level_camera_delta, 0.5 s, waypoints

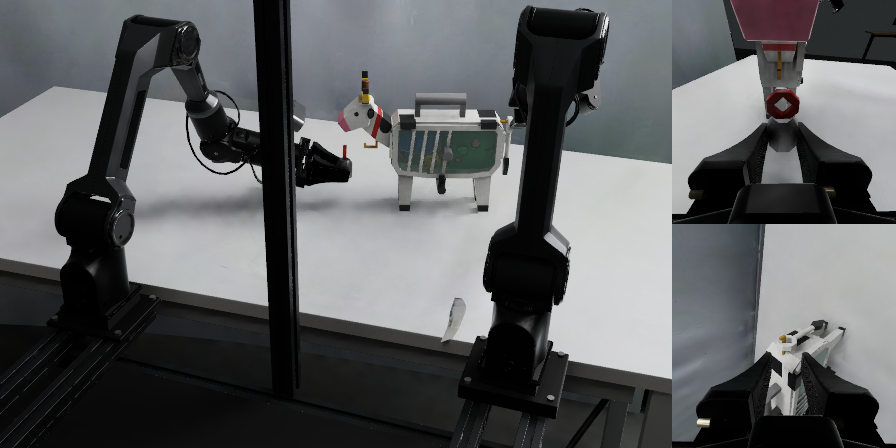R 298 552 1362, -17 69 70, -1 71 -70, 31. L 6 671 1398, 97 25 -2, -2 0 -100, 28. Camera 740, 0 49 87, 100 0 0

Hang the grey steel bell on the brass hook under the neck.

R500500500500500500499 L523486502500501496472
